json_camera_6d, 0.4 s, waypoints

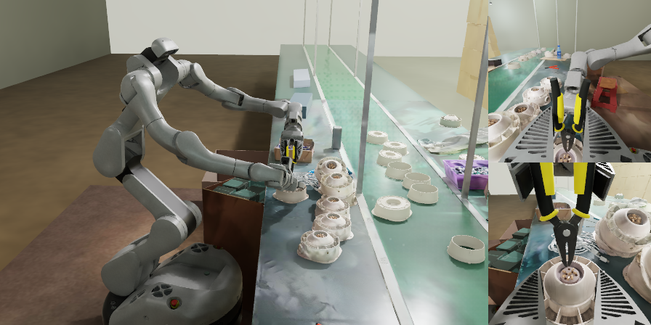R 203 98 1978, 27 15 95, 95 11 -29, 99. L 196 -28 1926, -14 64 -75, -99 -6 13, 57. Camera 824, 0 -94 -34
{"right": {"position": [0.203, 0.098, 1.978], "rotation": [0.152, -0.982, 0.116, 0.951, 0.113, -0.288], "gripper": 0.099}, "left": {"position": [0.196, -0.028, 1.926], "rotation": [-0.041, -0.763, -0.645, -0.989, -0.059, 0.133], "gripper": 0.057}}

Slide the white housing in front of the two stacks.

{"right": {"position": [0.194, 0.086, 1.927], "rotation": [0.164, -0.982, 0.094, 0.935, 0.124, -0.332], "gripper": 0.105}, "left": {"position": [0.199, -0.030, 1.926], "rotation": [-0.041, -0.763, -0.645, -0.990, -0.056, 0.129], "gripper": 0.049}}
